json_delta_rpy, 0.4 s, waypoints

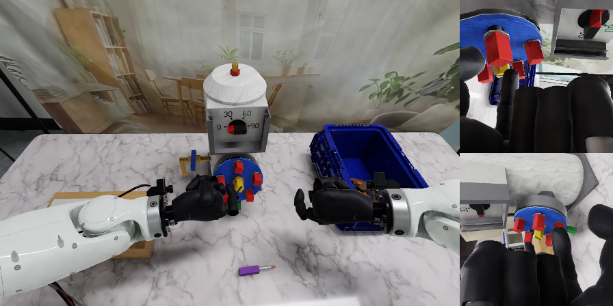R 454 -194 176, 68 14 -72, 0 -98 -19, 29, tips -17 -138 197, -6 -169 191, -30 -138 95, -13 -136 83, 2 -128 80. L 477 14 165, 79 -25 -56, 0 -91 40, 29, tips -34 149 186, -23 175 182, -29 139 86, -18 136 76, 1 130 70. Camera 166 -11 624, 68 0 -73, 0 -100 0

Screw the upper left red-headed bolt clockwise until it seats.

{"right": {"position": {"x": 0.6, "y": -0.6, "z": 0.7}, "rotation": {"roll": 0.3, "pitch": -0.2, "yaw": -0.1}, "grip": 0.37, "thumb": {"thumb_x": 0.7, "thumb_y": -0.6, "thumb_z": -0.3}, "index": {"index_x": 0.5, "index_y": 0.9, "index_z": -0.5}, "little": {"little_x": -0.1, "little_y": -0.1, "little_z": -0.1}}, "left": {"position": {"x": 15.2, "y": -4.7, "z": -11.5}, "rotation": {"roll": -11.0, "pitch": -0.2, "yaw": 4.4}, "grip": 0.33, "thumb": {"thumb_x": 0.3, "thumb_y": 0.2, "thumb_z": -0.1}, "index": {"index_x": 0.2, "index_y": -0.3, "index_z": -0.1}, "little": {"little_x": -0.1, "little_y": 0.1, "little_z": -0.1}}}
